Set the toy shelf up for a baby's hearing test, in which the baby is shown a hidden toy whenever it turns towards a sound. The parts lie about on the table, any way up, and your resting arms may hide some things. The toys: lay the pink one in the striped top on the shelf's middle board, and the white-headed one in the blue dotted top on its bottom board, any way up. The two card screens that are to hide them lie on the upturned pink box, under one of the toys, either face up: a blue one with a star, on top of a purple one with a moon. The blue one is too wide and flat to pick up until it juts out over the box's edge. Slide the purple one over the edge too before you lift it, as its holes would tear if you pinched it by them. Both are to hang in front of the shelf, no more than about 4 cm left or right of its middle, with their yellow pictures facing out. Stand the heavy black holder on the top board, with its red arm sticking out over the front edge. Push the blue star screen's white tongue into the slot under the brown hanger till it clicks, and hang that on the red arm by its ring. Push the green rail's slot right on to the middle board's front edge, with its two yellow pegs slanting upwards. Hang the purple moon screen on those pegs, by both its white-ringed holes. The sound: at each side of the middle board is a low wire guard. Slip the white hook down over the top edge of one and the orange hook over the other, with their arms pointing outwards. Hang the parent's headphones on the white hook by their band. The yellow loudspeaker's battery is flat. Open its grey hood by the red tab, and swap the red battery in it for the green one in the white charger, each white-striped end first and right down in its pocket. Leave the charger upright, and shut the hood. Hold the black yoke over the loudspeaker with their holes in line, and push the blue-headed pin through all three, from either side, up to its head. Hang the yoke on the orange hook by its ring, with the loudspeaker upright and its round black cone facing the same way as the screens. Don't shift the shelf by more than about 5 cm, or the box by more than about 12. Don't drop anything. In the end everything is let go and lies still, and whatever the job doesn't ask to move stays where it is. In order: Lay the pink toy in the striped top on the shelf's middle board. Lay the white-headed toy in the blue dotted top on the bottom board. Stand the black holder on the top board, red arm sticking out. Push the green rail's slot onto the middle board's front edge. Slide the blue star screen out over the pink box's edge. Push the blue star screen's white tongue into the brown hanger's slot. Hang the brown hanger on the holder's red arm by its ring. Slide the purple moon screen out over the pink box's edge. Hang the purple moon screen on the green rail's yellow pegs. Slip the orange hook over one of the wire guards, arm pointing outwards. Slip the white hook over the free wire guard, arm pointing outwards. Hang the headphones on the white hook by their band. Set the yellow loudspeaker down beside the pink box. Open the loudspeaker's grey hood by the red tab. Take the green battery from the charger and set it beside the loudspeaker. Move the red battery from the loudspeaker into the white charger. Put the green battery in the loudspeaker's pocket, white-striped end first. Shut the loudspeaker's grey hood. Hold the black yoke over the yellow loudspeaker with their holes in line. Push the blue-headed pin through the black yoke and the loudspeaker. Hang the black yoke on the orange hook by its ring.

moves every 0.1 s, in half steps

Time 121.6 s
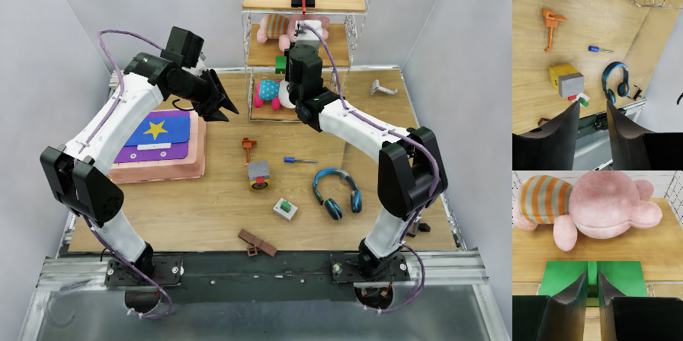C561 R527650420505513599600499495010 L483659379544580541580444523030

hold
R500502502502502500535
R500500502502502500535
R500502500502500500531
R498500494
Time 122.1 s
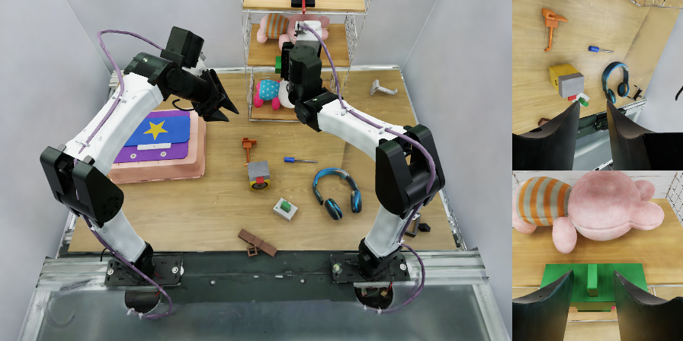C561 R526650421505511599600500495043 L483659379544580541580444523030

R498496492
R500500490
R500500490
R500500490
R500500492
R502500492
R504500492
R504502492
